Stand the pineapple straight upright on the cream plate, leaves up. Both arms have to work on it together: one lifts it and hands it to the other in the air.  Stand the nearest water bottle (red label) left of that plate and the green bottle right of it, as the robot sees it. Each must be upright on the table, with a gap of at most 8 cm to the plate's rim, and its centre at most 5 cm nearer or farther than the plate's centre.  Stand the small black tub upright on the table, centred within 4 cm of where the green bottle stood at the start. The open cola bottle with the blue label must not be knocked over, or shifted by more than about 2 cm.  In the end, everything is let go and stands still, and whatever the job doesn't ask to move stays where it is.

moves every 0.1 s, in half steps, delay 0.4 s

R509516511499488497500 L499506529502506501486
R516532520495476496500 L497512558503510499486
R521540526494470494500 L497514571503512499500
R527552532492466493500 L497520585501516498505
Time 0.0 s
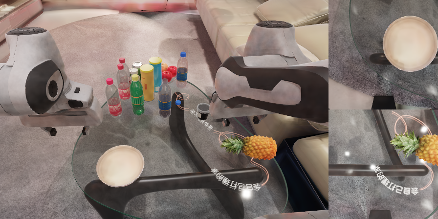C541 R556610363501600503599498510079e564525247 L431610353499600500600501505077e440525239

R529560539490462492500 L497524596501518498500
R527556539489464494500 L497524590501516498500
R526558541489462494500 L495526595501518498500
R527556545490460492500 L494526599501518498500
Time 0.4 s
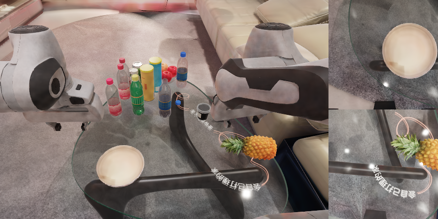C541 R558612365503600502598497521079e564524250 L431610361499600503600501502064e439523245

R524552542490464492500 L495522589501518498500
R525554544490462492500 L494524593501518498500
R527556545490460492500 L495524597501518496500
R524552542490464492500 L497522590501516496500
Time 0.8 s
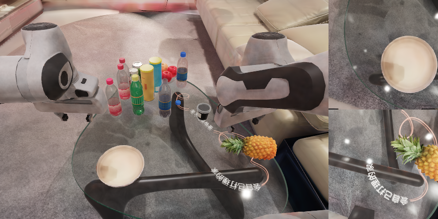C541 R562620369506600499592495539079e564521259 L431613373499600505600501494064e438519259

R525556544490462492500 L498524594503516497500
R527558545490460492500 L498526599503518497500
R524554542490464492500 L499524590503516497500
R526558542490462492500 L498524594501516496500
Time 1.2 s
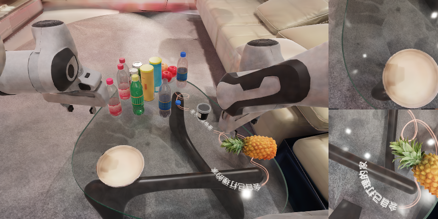C541 R565625373509600498585493552079e564519268 L430615384500600506599501487064e437518270

R527560545490460492500 L498526601504518495500
R526554542490464492500 L497524592504516495500
R528558543490462492500 L497526596503516497500
R529560546490460492500 L496526600503518497500
